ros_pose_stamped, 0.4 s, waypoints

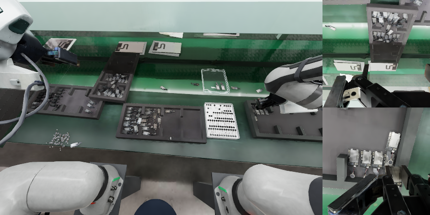R 414 -482 71, 5 4 -100, -16 99 3, 21. L 350 366 400, 51 -1 -86, 0 100 -2, 88. Camera 43 10 704, 47 7 -88, 8 -100 -3
right_pose: {position: {x: 0.4140, y: -0.4823, z: 0.0712}, orientation: {x: -0.078, y: 0.996, z: 0.016, w: 0.027}}
right_gripper: {position: 0.0215}
left_pose: {position: {x: 0.3499, y: 0.3656, z: 0.4005}, orientation: {x: -0.004, y: 0.964, z: -0.008, w: 0.265}}
left_gripper: {position: 0.0879}

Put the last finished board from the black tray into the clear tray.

right_pose: {position: {x: 0.4467, y: -0.4357, z: 0.0734}, orientation: {x: -0.049, y: 0.997, z: 0.012, w: 0.059}}
right_gripper: {position: 0.0000}
